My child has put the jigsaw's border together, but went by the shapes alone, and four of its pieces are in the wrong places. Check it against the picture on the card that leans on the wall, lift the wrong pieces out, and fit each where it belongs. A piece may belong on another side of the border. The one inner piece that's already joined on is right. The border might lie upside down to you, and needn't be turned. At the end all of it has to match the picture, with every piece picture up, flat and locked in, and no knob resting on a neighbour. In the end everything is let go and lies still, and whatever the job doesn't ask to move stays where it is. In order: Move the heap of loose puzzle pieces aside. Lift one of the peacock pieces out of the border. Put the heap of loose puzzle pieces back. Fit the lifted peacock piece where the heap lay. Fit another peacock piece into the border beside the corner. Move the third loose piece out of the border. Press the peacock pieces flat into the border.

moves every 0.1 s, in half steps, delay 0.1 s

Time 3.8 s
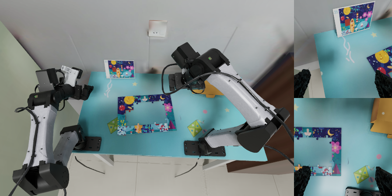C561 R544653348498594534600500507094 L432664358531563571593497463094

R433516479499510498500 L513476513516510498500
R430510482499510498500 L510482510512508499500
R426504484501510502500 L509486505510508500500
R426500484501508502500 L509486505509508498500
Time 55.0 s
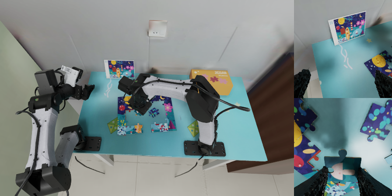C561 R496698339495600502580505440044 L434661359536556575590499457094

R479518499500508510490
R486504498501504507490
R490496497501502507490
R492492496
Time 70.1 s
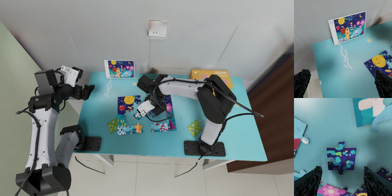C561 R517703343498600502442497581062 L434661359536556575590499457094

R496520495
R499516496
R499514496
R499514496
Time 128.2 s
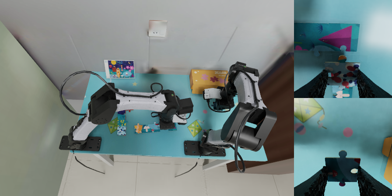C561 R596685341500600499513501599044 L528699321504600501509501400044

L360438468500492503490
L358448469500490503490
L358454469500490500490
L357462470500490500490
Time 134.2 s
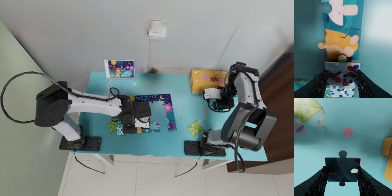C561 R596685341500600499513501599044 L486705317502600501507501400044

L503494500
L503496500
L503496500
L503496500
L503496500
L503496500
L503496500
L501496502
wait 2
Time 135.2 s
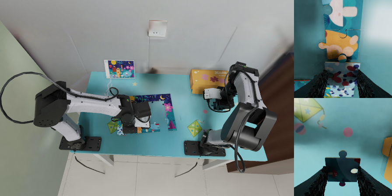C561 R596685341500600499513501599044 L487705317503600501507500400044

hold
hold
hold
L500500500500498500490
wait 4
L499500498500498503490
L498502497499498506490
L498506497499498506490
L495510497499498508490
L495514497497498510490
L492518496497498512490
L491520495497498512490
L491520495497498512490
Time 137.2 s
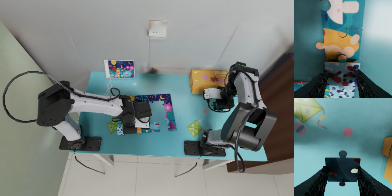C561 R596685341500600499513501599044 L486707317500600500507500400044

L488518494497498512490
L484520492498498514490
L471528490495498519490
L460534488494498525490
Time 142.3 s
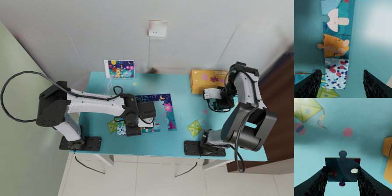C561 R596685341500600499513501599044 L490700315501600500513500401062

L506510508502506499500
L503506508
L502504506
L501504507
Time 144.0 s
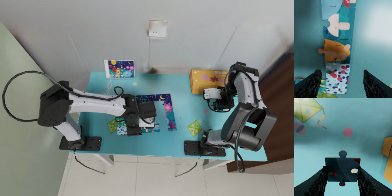C561 R596685341500600499513501599044 L491701315502600500512500401062

L499504506
L500502503
hold
hold
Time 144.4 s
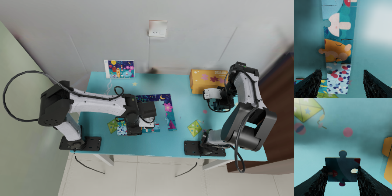C561 R596685341500600499513501599044 L491701316502600500511500401062

hold
L501510504
L502516506500504500500
L501520507
L499516506
L501514504
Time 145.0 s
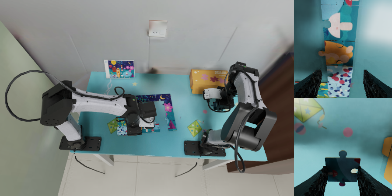C561 R596685341500600499513501599044 L491703316501600500510500401062

L504514505502504499500
L502518506
L502518506
L501512504
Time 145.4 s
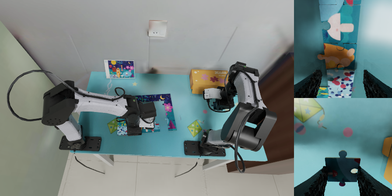C561 R596685341500600499513501599044 L491705317501600500509500400062

L502506503
hold
hold
hold
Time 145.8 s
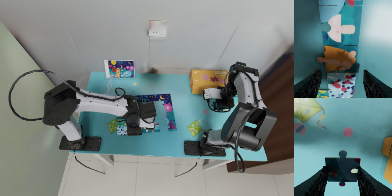C561 R596685341500600499513501599044 L492706317502600500508500400062

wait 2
L497504502
L495508504
L497506502
L498504501
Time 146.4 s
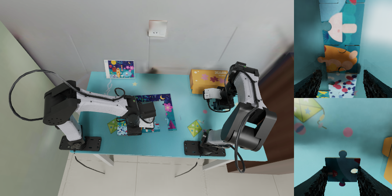C561 R596685341500600499513501599044 L491707317501600500508500400062

hold
hold
hold
L500498500498500501500
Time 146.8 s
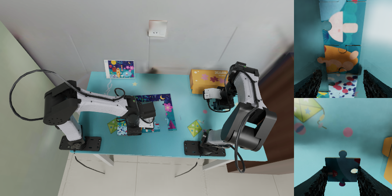C561 R596685341500600499513501599044 L491707317502600500508500400062

L499498498498500504500
L499500498
L499502498
L500500497498500504500
L500500497
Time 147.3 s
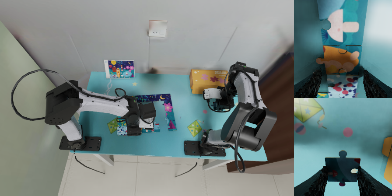C561 R596685341500600499513501599044 L491708317500600500508500400062

L500500497
L499498498
L499502498
L497506500
L497506500
L497506500
L497506500
L497506500
L497506500
L497506500
L497506500
L497506500
L500502500
L503498500500500500500
L503498500500500500484
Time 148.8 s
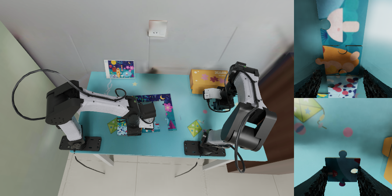C561 R596685341500600499513501599044 L490709317500600500508500400062

L503500500500500500484
L503498500500500500491
hold
hold
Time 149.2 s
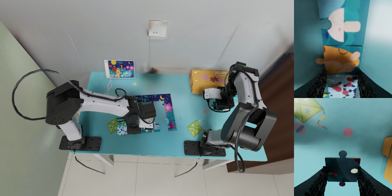C561 R596685341500600499513501599044 L490709318499600500508500400046

hold
L502498499499500498492
L502498499499500498492
L502498499500500500494
L502500499500500500494
L503498500500500500494
L502498499500500500514
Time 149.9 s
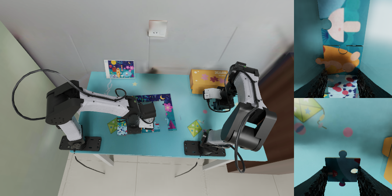C561 R596685341500600499513501599044 L490709318499600500508500400044

L502498499
L502498499
L502500499500500500490
L502498499500500500490
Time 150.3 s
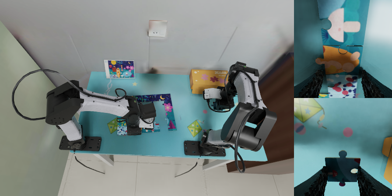C561 R596685341500600499513501599044 L490709318499600500508500400055

L502500499500500500495
hold
hold
hold
L502498499499500498513
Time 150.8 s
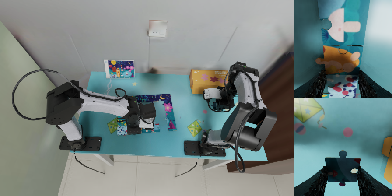C561 R596685341500600499513501599044 L490709318499600500508500400048

L502498499499500498513
L502498499500500500507
hold
hold
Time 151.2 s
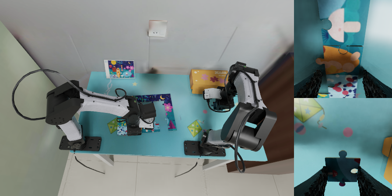C561 R596685341500600499513501599044 L490709318500600500508500400060

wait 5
L510480503501500492500
L519462505505498483500
L523448507505500478500
L526436507507500474500
L502420493505496483500
L477412477502492496500
L455416469498490507506
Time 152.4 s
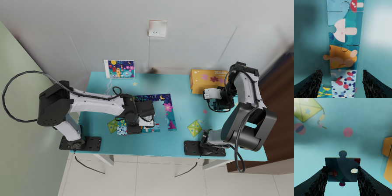C561 R596685341500600499513501599044 L492702318507600502509502400060

L439424462496488514506
L449472477496492514500
L465510494496496511500
L479532506498498507500
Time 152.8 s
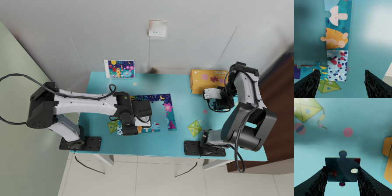C561 R596685341500600499513501599044 L488694314504600502511501401066

L483544508498502504500
L492540509
L502530509
L505518506
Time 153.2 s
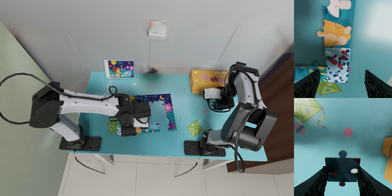C561 R596685341500600499513501599044 L485699315500600501511501401066

L504512505
L500508503
L500506503
L497506502
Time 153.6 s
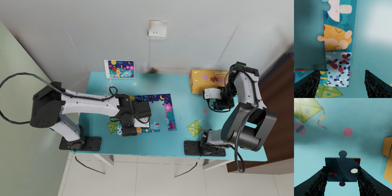C561 R596685341500600499513501599044 L486700315502600501511501401066

L496506501
L496506501
L497506502
L496506501
L496506501
L496506501
L496506501
L496506501
L496504501
hold
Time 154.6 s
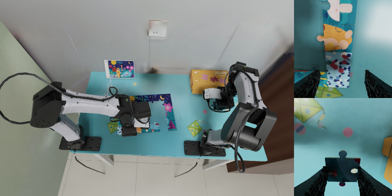C561 R596685341500600499513501599044 L486701315501600501510501401066

hold
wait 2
R485502497 L493488511
R468504492500496500490 L485478520
R436506484501494502490 L469454538
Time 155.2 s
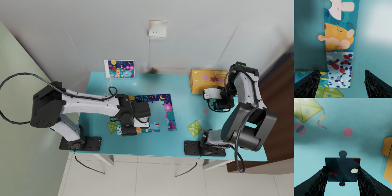C561 R595685341500600499512501599044 L485701316501600501511501401066

R412508473500492503490 L456430548498500501500
R387508464500492503490 L440404560
R374508460498494504490 L435388566498502504500
R366510453495498504490 L428382567497504505500
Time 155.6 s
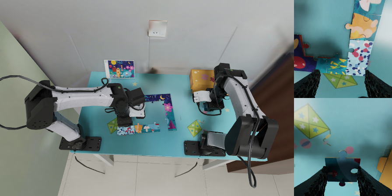C561 R581685339501600503500497600044 L480693327503600502515502401066

R368510449495504504490 L420384563493506508500
R371512449495506504490 L419408556492508509500
R372512451495508504490 L423430548492510509500
R373514458495510504490 L442482523492514509500
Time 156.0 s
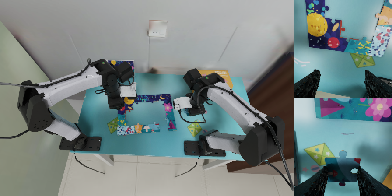C561 R558685332499600503487497599044 L470678342503600504519503402066

R367518467498510504490 L465520507491518507500
R370520480503510508490 L483540498492518506500
R374522490507508512490 L489548499494514505500
R406538498507514512490 L498538507497510500500
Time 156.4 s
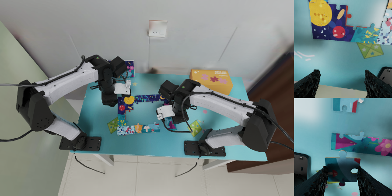C561 R540689324502600499482501598044 L463680345499600500513500401066

R430550502506516511490 L504528512499506498500
R451552506506516511490 L506514511
R466556502503514508490 L507508505
R473546501502510506490 L503504500
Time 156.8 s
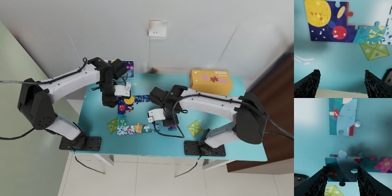C561 R532695323500600501487499599044 L463684346499600500511500401066

R473538501502508506490 L503504498
R476526501502506506490 L502504496
R480520500502504506490 L502504496
R486514501 L502504496
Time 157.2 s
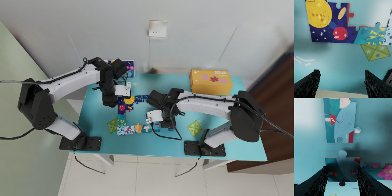C561 R530699323499600502490498599044 L463684347499600500510500401066

R489514499 L502502496
R490512497 L500502497
R490512497 L502502496
R490512497 L502502496
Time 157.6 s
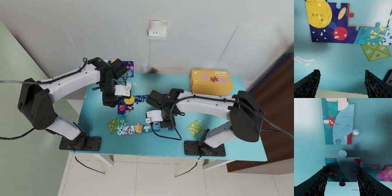C561 R529699323498600502490498600044 L463684347499600500510501401066

R490512497 L502502496
R490512497 L502502496
R490512497 L502502496
R493510498 L502502496
R494508499 L500502497
R497504500
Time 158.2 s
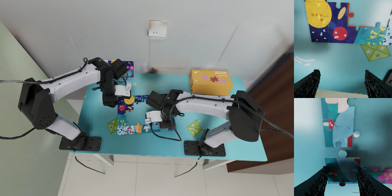C561 R528700323497600503491497600044 L463685347499600500510500401066

hold
hold
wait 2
R498508497
R496514495498504501490
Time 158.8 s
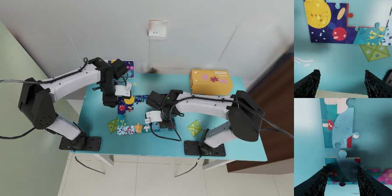C561 R528701323497600503491497600044 L463685346500600500510500401066

R495514494
R493514495500506503490
R492514496500506503490
R492514496500506503490
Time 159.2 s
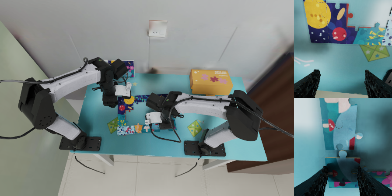C561 R528703322497600503493497600044 L463685346500600499510499401066

R493510498
R493504498
R494500499
R496500498
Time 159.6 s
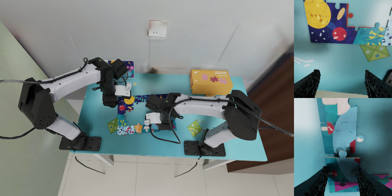C561 R528705322497600503495497600044 L463685346500600499510499401066

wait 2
R499504498500498500490
R500506497500496500490
R500506497
hold
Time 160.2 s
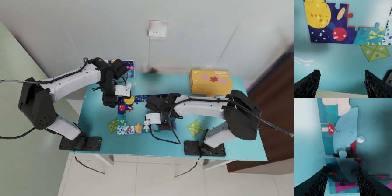C561 R528705322497600503495497600044 L463685346500600499510499401066

hold
hold
R500504500
R502508499500496500490
R502506499
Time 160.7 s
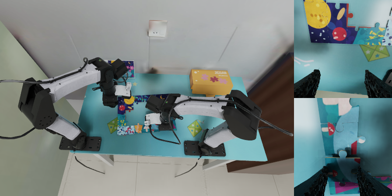C561 R528706322497600503495497600044 L463685346500600499510499401066

hold
hold
hold
R500502500498496497490
R504504499495496494490
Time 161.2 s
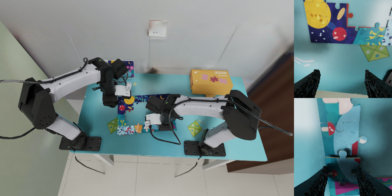C561 R528706321497600503494497600044 L463685346500600499510499401066

R503506500495496494490
R501502502
R500498503
R501500502498500497490
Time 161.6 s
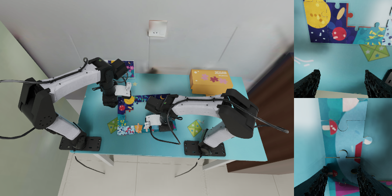C561 R529708321500600501492499600044 L463685346499600499510499401066

R501502502
R503504500496500495490
R506506498495500494490
R510510497495500491490
R521516491493502488490
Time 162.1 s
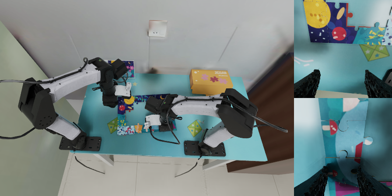C561 R529708321500600501492499600044 L463685346499600499510499401066

R532524485490502485490
R545532477488502479490
R559540469483502472490
R564542468482502471490
R568544464482502471490
R565540466482502471490
R561538467483502472490
R541528478488502481490
R520516490495502491490
R509510495498502497490
R504510499499502498490
R504510499
R506510498
R508510497498502497518
R508510497498502497518
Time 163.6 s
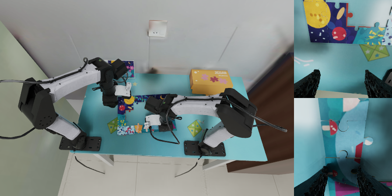C561 R529708321501600500492500600046 L463685346499600499510499401066

R506508498498502497513
R509508495
R509508495
R509508495
R509508495
R509508495
R509508495
R509508495
R509508495
R509508495
R509508495
R509508495
R500500500500502500500
R491492505501502504500
R488480507505500509500
R483468508507502515500
R480458510510502520500
